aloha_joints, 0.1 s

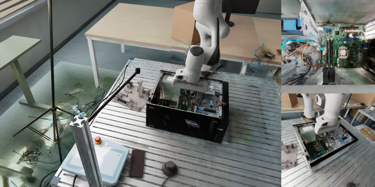R joints 5 17 25 -127 -12 141 46, 471 277 170, -1 -1 -100, 62 -79 0, 3. Camera 1258 901 988, -44 -62 -65, -82 58 0
[0.091, 0.304, 0.439, -2.217, -0.218, 2.464, 0.806, 0.04]

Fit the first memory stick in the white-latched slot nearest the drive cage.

[0.130, 0.437, 0.392, -2.177, -0.294, 2.568, 0.865, 0.00]
